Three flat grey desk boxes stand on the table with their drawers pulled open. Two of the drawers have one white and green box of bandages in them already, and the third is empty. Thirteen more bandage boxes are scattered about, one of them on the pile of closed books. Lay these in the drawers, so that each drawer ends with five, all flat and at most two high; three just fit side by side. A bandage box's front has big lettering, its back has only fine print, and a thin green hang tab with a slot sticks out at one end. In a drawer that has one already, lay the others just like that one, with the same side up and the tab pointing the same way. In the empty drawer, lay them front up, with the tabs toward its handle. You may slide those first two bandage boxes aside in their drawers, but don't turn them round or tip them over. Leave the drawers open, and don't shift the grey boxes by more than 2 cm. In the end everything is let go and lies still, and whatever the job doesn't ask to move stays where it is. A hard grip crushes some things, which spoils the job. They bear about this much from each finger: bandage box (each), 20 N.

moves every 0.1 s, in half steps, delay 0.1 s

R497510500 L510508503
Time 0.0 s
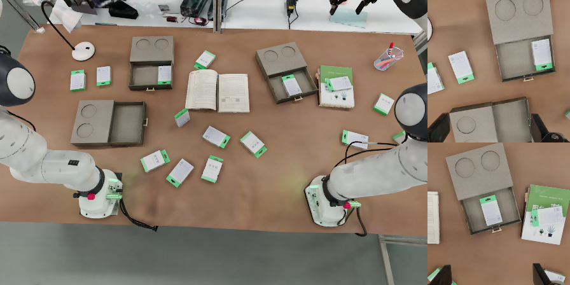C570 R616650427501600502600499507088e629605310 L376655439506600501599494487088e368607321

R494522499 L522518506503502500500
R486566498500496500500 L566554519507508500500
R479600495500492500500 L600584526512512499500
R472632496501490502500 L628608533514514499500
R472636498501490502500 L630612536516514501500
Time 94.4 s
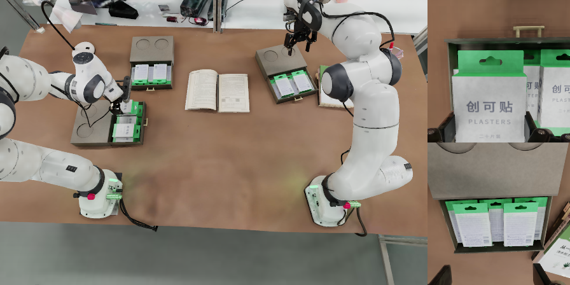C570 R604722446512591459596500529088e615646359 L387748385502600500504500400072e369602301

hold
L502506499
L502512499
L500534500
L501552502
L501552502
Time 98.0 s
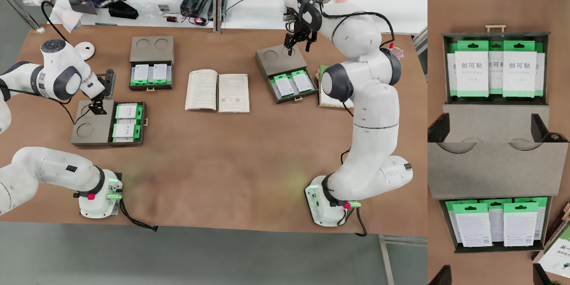C570 R604722446512591459596500529088e615646359 L382720371501600500504500400088e360608261

hold
hold
hold
hold
hold
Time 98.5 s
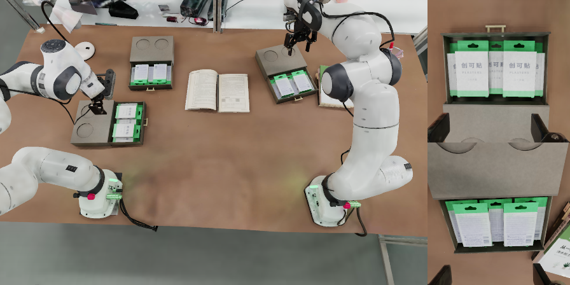C570 R604722446512591459596500529088e615646359 L382720371501600500504500400088e360608261

done
